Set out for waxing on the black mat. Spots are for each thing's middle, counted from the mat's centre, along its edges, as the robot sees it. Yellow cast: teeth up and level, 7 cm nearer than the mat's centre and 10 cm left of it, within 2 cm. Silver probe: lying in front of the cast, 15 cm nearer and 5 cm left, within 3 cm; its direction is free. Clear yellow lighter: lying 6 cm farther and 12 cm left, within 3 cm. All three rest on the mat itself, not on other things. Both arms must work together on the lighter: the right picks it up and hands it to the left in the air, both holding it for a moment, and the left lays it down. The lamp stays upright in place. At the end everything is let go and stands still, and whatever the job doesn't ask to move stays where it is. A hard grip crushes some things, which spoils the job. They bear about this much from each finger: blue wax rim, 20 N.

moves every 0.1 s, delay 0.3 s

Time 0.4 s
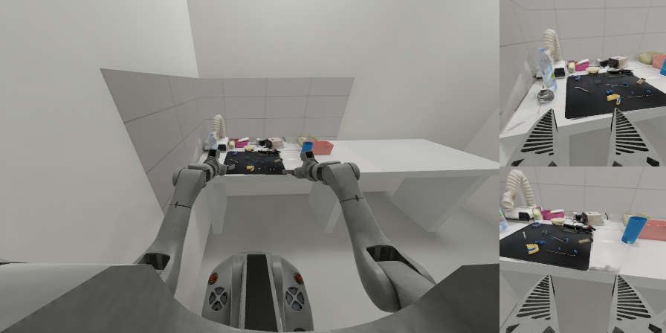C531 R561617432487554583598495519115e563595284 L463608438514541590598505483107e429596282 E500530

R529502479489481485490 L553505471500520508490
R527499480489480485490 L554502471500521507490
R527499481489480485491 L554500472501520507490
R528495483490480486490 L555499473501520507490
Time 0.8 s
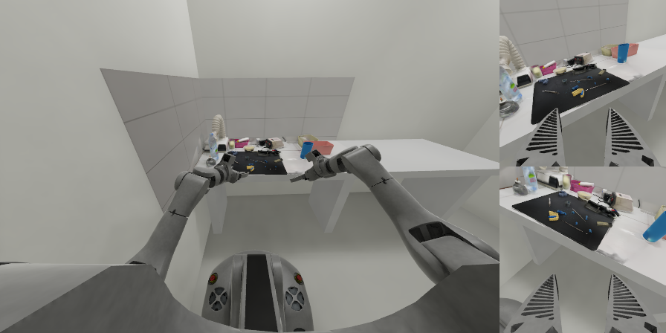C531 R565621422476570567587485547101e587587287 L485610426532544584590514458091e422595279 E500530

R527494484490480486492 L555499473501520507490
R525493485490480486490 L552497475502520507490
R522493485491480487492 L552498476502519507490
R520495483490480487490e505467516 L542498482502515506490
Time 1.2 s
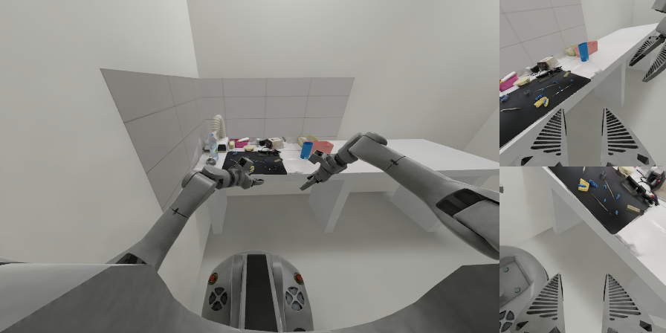C531 R573626409474588541560482577082e603569293 L513613410553549569569523431072e417590285 E500530

R519498481489479486493e506461517 L534496486501513505490
R520490485491479487490 L517496495501507503490
R520488486492480488493 L503495503501501501493
R517487490493483490491 L499499502
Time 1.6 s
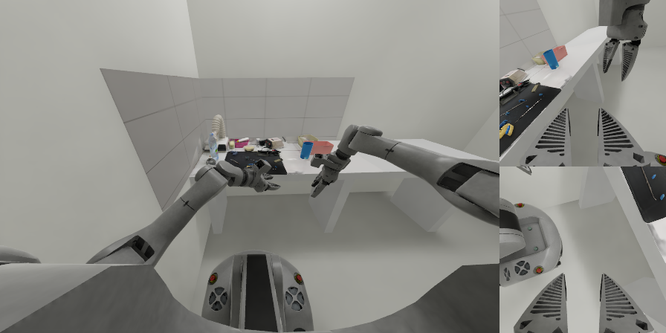C531 R580630398484597517530489595067e606557299 L534614398565553554547528416054e417584293 E500530

R512486495495486492495
R504487502499492496500
R499490506
R499497502
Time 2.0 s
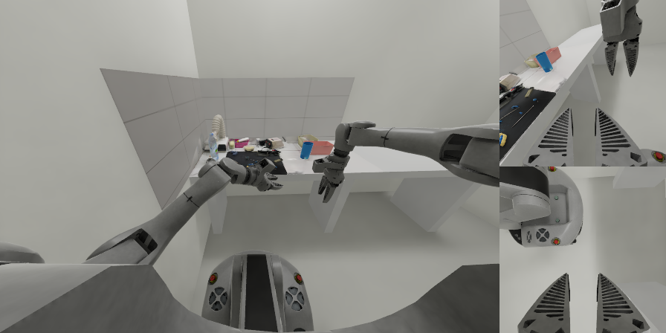C531 R588632388498600499503501600053e607542304 L537613397566554552543529415045e418582296 E500530

hold
hold
B505497504
B509495508
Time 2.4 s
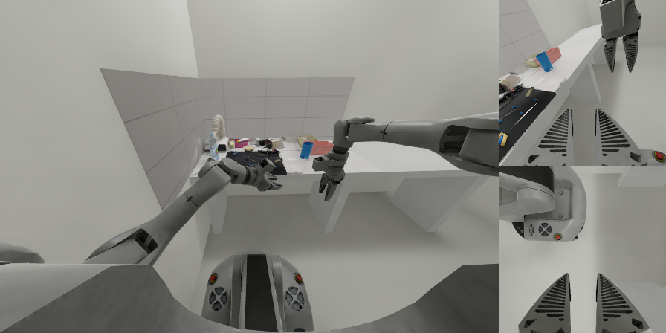C531 R589629389500600499499501600052e607538306 L537613397566554552543529415045e418582296 E500530

B513492511
B517490513
B518489513
B519489514
B519488514
B519488514
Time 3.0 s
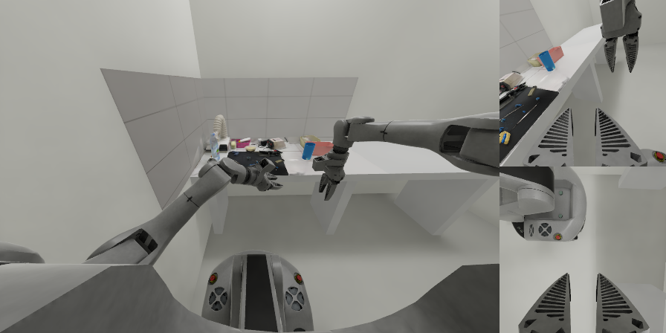C530 R592628388500600499497501600052e611537306 L540612396565554553544530415045e423581293 E500530

B519488514
B519488514
B519488514
B519489514
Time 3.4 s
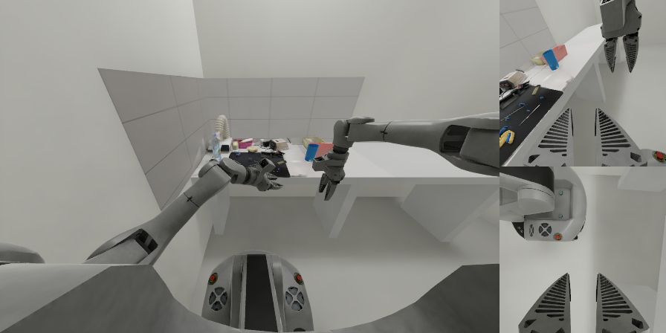C530 R591622393500600499499501600052e609531310 L539606402566554552543530414045e420575301 E500530

B519489514
B519489513
B519488513
B519488514
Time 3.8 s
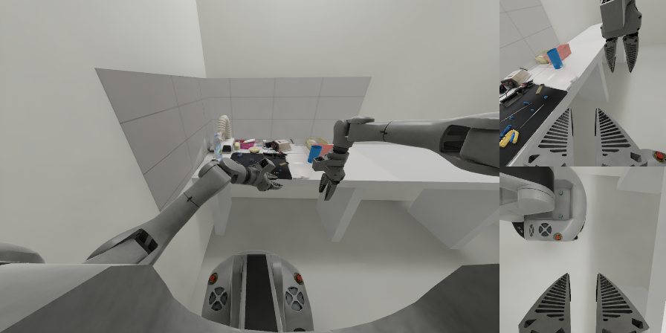C530 R594627394500600499497502600052e613536312 L541611402565554553545530416045e425579299 E500530

B519488514
B519488514
B519488514
B519488514
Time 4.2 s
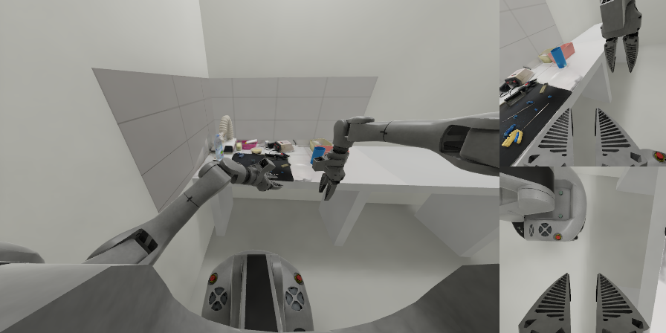C530 R592626390500600499497502600052e612535307 L540610398565554553544530415045e423579295 E500530

B519488514
B519488514
B519488514
B519488514
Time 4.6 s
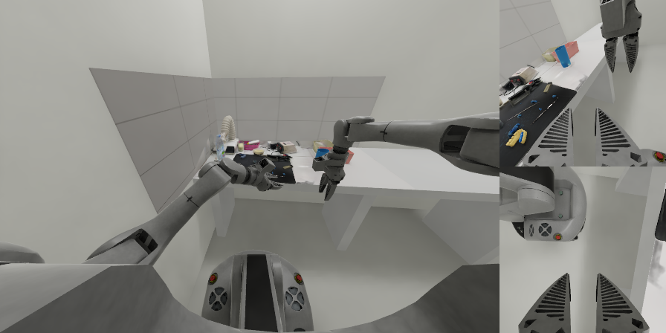C530 R589621387500600499498502600052e608531304 L537606396566554552544530415045e419574294 E500530

B519488514
B519488514
B519488513
B519488513
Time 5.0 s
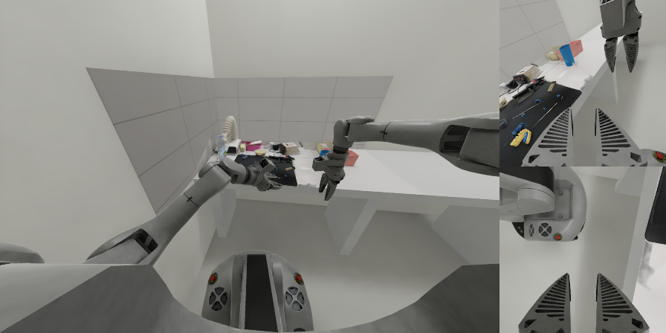C530 R594625393500600499498502600052e613534310 L542609401566554553544530415045e424578299 E500530

B519488514
B519488514
B519488514
B519488514
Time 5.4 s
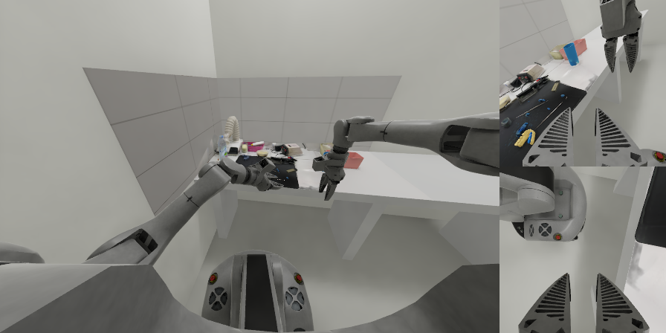C530 R593625390500600499498502600052e612534307 L541609398566554553544530415045e423578296 E500530

B519488514
B519488514
B519488514
B519488513
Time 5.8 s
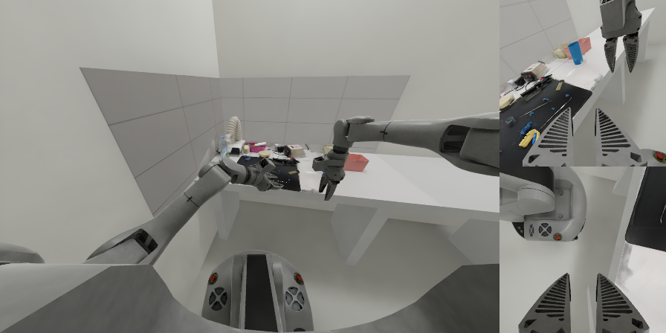C530 R589626391500600498498502600052e608535308 L537610399566554552543530415045e419579297 E500530

B519488514
B518489514
B518489514
B518488514
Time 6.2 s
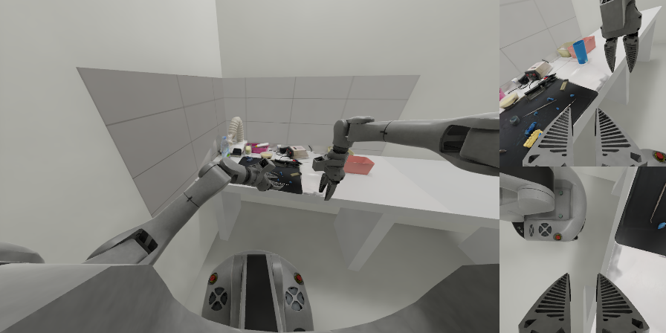C530 R592626389500600498498502600052e611535306 L540610397565554553544530415045e422579295 E500530

B519488514
B519488514
B519488514
B519488514
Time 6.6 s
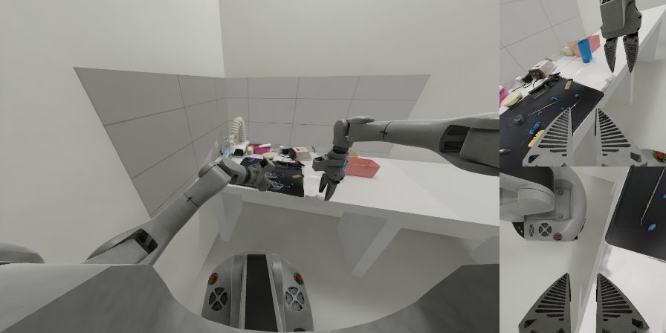C530 R592626392500600499497502600052e611535310 L540610400565554553544530415045e422578297 E500530

B519488513
B518488513
B518488514
B518488514
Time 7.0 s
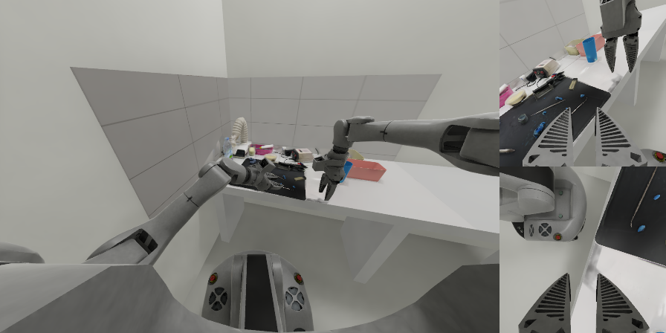C530 R592625391500600499497502600052e612535308 L540610399565554553545530416045e423578295 E500530

B519488514
B519488514
B519488514
B519488514
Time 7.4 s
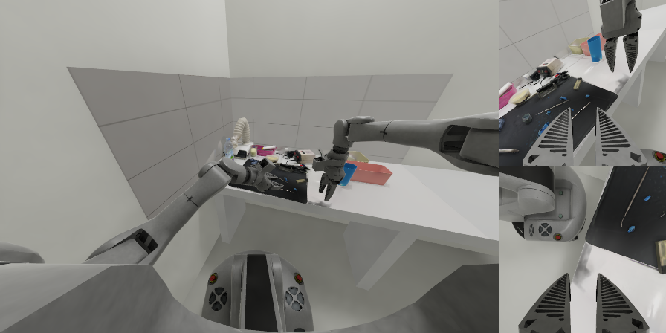C530 R597626391500600498498502600052e616536308 L545611399565554553544530415045e427579297 E500530

B519488514
B518488514
B518488513
B518488513
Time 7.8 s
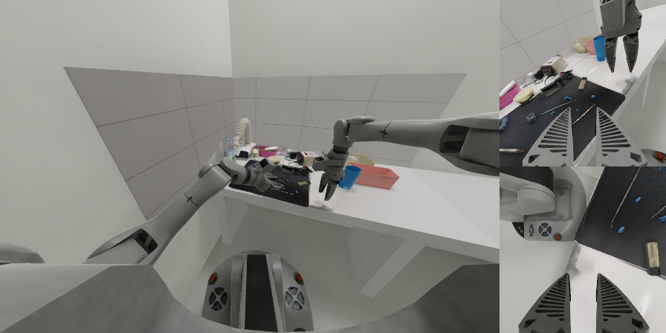C530 R594624392500600498498502600052e613533309 L542608400565554553544530415045e424577298 E500530

B518488513
B519488514
B519488514
B519487514
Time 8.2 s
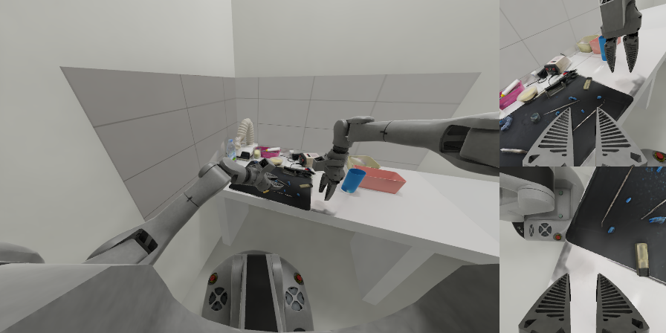C530 R591627387500600499497502600052e611536304 L539611395565554553545530416045e422580291 E500530

B519487514
B518487514
B518488514
B518488514
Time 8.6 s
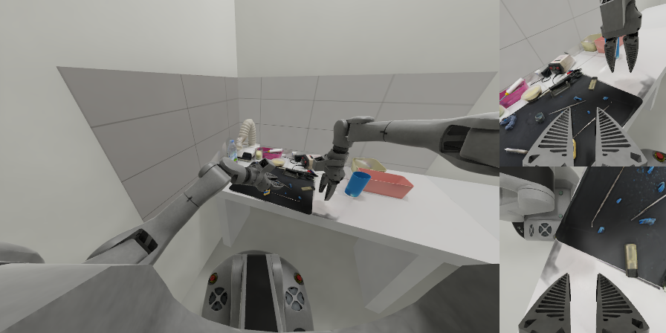C530 R590629396500600499496502600052e610538313 L537613403565554554545530416045e421582299 E500530

B518488514
B518488514
B518488513
B518488513
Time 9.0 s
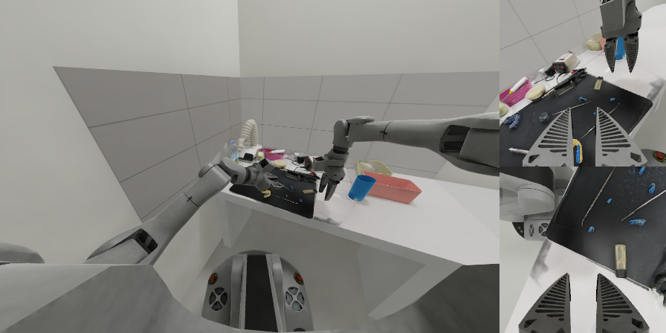C530 R592625390500600499497502600052e612535308 L540610398565554553544530415045e423578295 E500530

B518488513
B518488514
B519488514
B519488514
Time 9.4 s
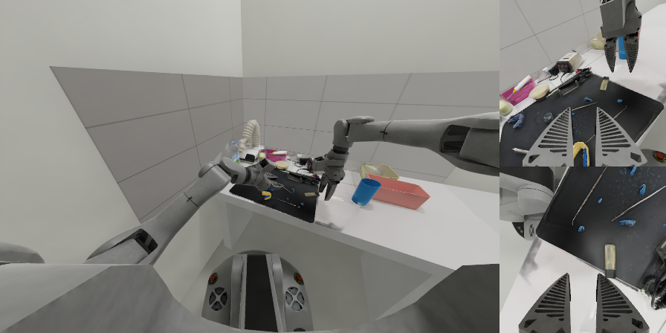C530 R592624391500600498498502600052e612533308 L540608399565554553544530415045e423577296 E500530

B519488514
B518487514
B518487514
B518487514
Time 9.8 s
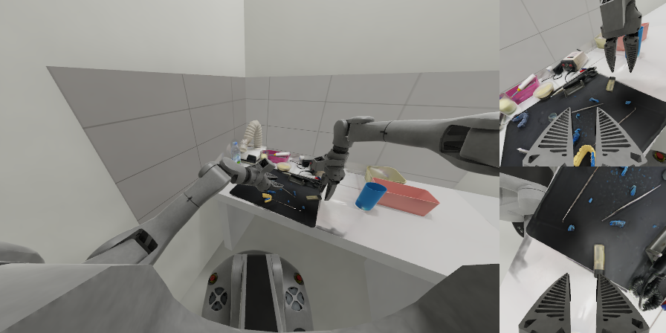C531 R591627389500600498499502600052e609536306 L539611398566554552543530415045e420580297 E500530

B514490510
B510493505
B506495502
hold
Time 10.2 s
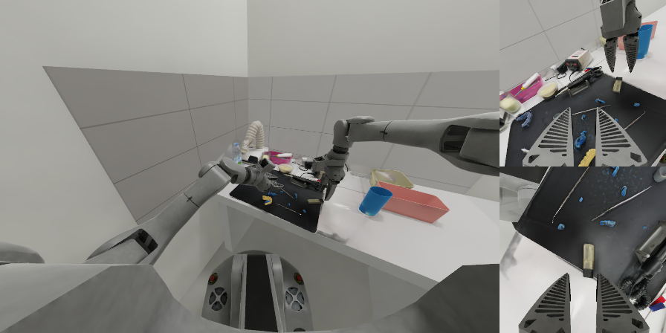C530 R593629393500600499497502600052e612538310 L540613400565554553545530416045e423582297 E500530

hold
hold
hold
R499506500500501500495
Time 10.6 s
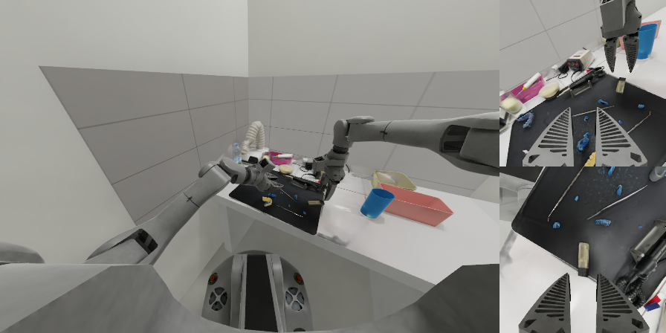C530 R591624390500600498499502600052e609534307 L539609399566554552543530415045e420577298 E500530

R498512500500502500495
R498520498500503500490
R498525497500503499493e498500502
R498523497e497497503
R498511504
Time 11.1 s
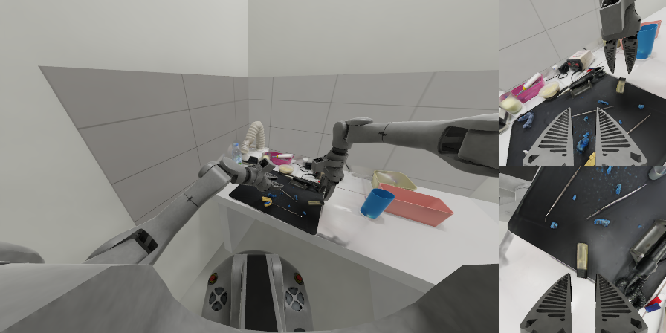C530 R590627391500600499500501600045e609534307 L539609399566554552543530415045e420577298 E500530

R499507504
R500508499
R500506498
R500504498e499496502
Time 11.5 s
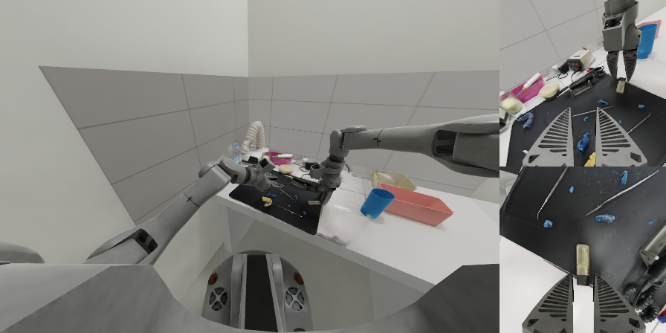C530 R590634390501600499502501600039e608535308 L539609399566554552543530415045e420577298 E500530

R500502499499500500495e499494502
R500497503500500500495
R500498502501500500490
R500500500500500500490
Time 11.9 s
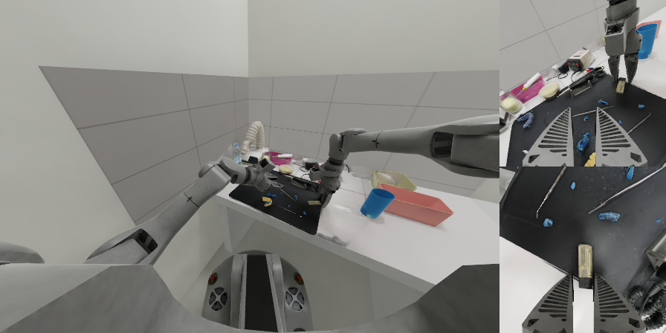C530 R590637389501600498502502600038e608535308 L539609399566554552543530415045e420577298 E500530

R501500501500501500490
R501500501500500500490
R500500500500500500490
R500500500500500500490
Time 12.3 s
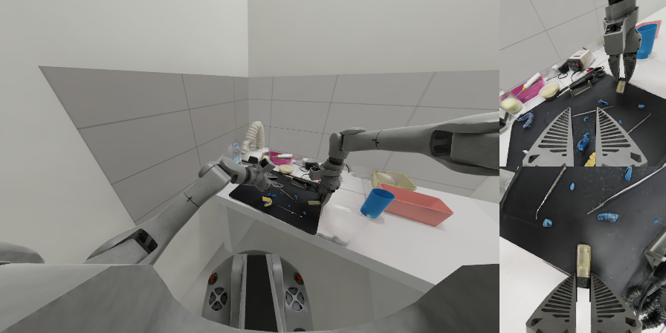C530 R590637390501600499502501600025e608534308 L539609399566554552543530415045e420577298 E500530

R500500499500500500495
R499490500500500500495
R498480501500500500495
R482469510504494501505
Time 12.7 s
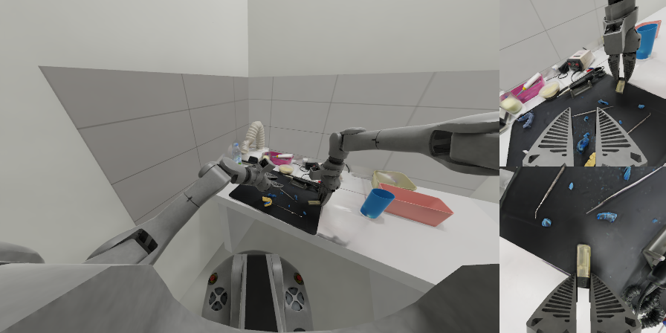C530 R590637390501600499502501600023e608534308 L539609399566554552543530415045e420577298 E500530

R465462518508487503500
R450467526511482504500e501480502
R444476531513480504500e496485505
R439481530513479504500
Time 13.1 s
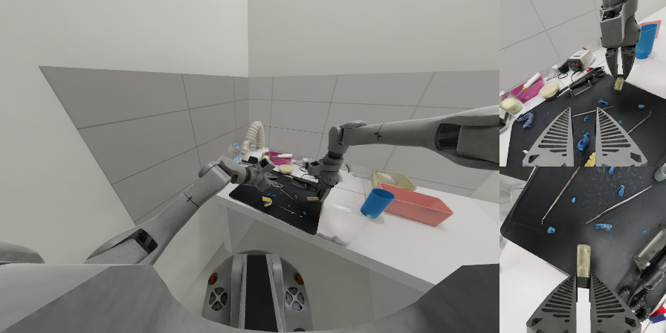C530 R585628392500600502497498600024e608530308 L539609399566554552543530415045e420577298 E500530

R440484529513479504500
R452487522510483503500
R464492515507487502500
R481497508504493501500
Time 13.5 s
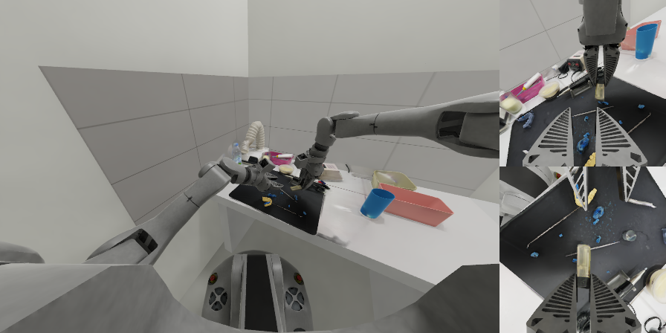C530 R563619403491598518470480593024e607525310 L539609399566554552543530415045e420577298 E500530

R494500502
hold
hold
hold
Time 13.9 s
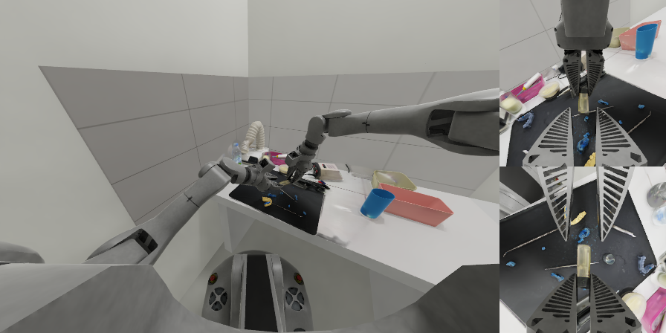C530 R551616409486596525457471586024e605525312 L539609399566554552543530415045e420577298 E500530

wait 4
L506504504
L512508508
L514509512501500500495
L514508513501499500495
L511506509
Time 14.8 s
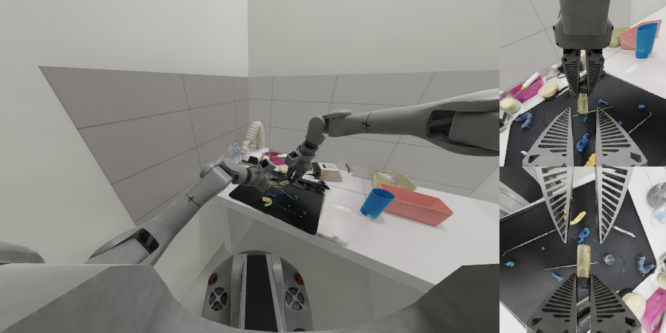C530 R551616409486596525457471586024e605525312 L540609399566554552543529415045e421577298 E500530

L508503506
L504500504
L501499503
L500499502501500500495
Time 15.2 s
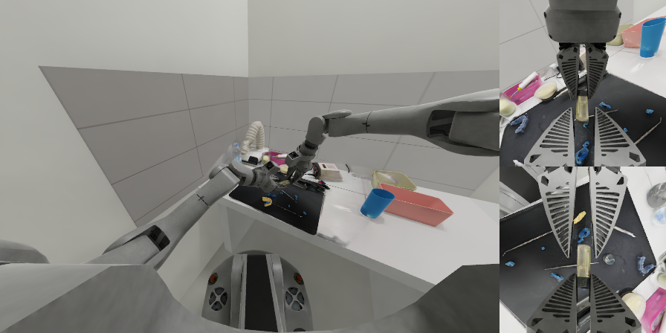C530 R551616409486596525457471586024e605525312 L545614403565554552544529415039e426577300 E500530

L500499501501500500495
L500500501501500500490
L500500501500500500490
L500501500500500500490
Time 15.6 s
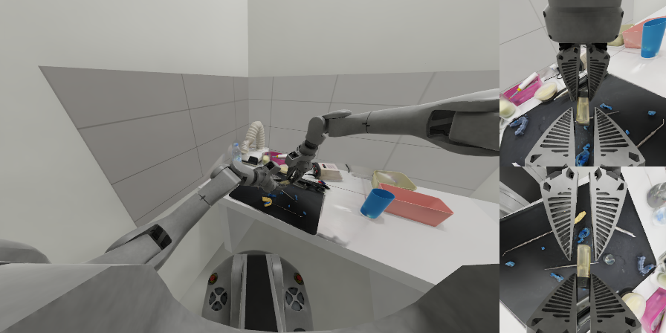C530 R551616409486596525457471586024e605525312 L546614404566554553544530415037e427577301 E500530

L500501500500500500490
L500500500500500500490
L500500500500500500490
L500500500500500500495
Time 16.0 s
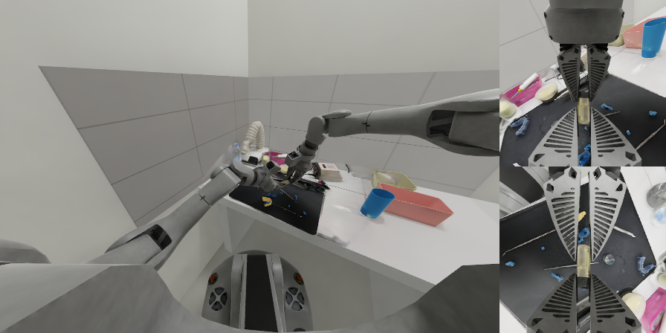C530 R551616409486596525457471585024e605525312 L546613404566554553544530415022e427577301 E500530

R500500500500500500520 L500500500500500500495
R500499500500500500520 L500500500500500500495
R507492501500500500512 L500500500500500500505
R513486501
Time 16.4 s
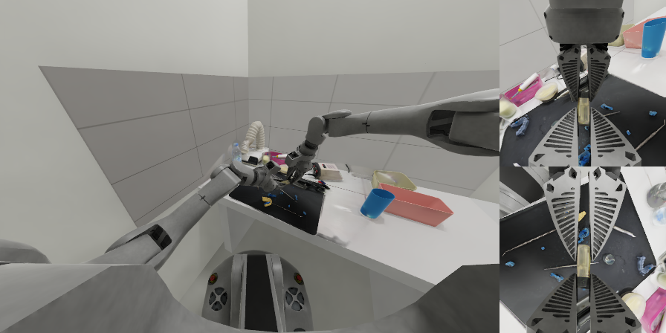C530 R551616409486596525457471585027e605525312 L546613404566554553544530415022e427577301 E500530

R509481498497505505500 L492497498
R502479495494510509500 L485494497499499500500
R485493491491515514500 L470498509495491496500
R470506488489517517500 L461503520492484492500
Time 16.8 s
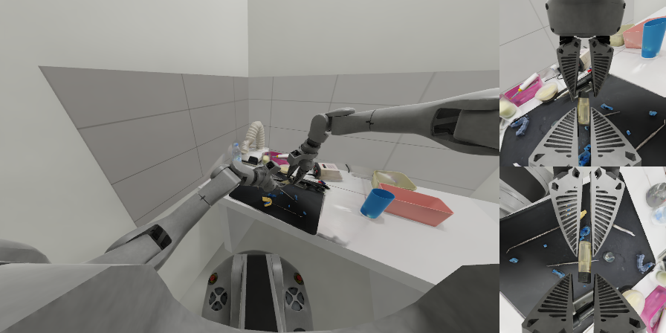C530 R553614408485596525457471585041e606525311 L546613404566554553544530415022e427577301 E500530

R465516484488518517500 L465512534490481490500
R463517484488518517500 L475517543489481490500
R463517483488517517500 L485517550491483491500
R464518483488517518500 L494513555493486492500
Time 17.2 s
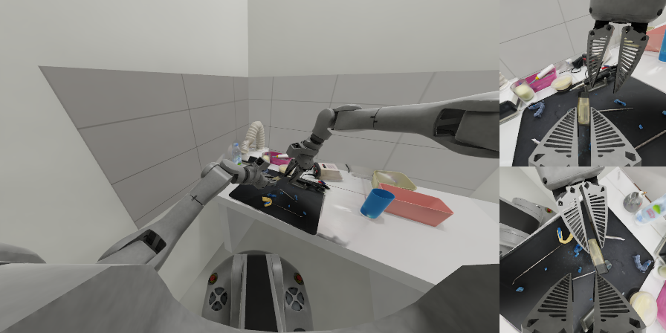C530 R545610405468593518483476596041e606527311 L532612412560553560559522422022e425579298 E500530

R464521484488516517500 L499514553495489493500
R465526484488515515500 L500514551496490494500
R477526490493509508500 L502515530498495496500
R488525494497503502500 L504514511
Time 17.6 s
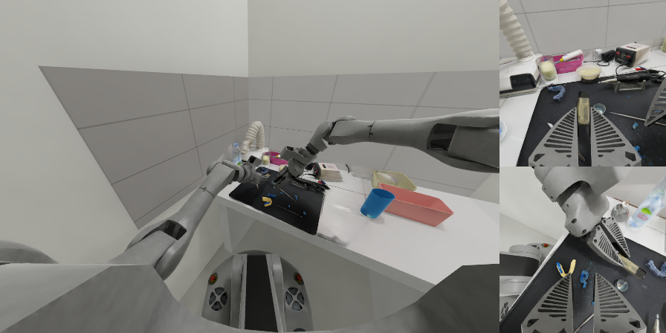C530 R530614401451586514509489599041e606533310 L525620431552555566576507435022e434579302 E500530

R493513498 L503507503
R496504499 L502501501
L502496501
L502497500
